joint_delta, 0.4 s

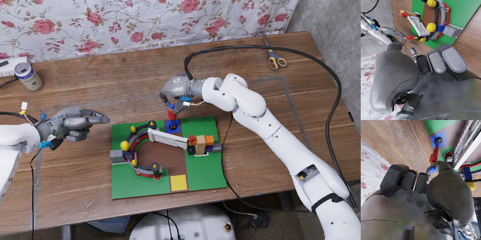R joints -19 -32 -37 -96 -44 11 45, 597 -16 171, 1 -1 -100, -91 -40 0, 17, tips -65 -151 223, -62 -178 226, -24 -140 128, -9 -151 127, 10 -155 115. L joints 35 59 12 -108 -40 54 -34, 536 192 261, -27 -93 -26, 51 9 -86, 26, tips -67 155 207, -65 189 208, -31 151 116, -11 156 108, 6 158 101. Camera 112 38 1037, 45 -8 -89, -17 -98 0

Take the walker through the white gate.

R473492503435483465515483 L500500500500500500500502t500500500i500500500r500500500l500500500
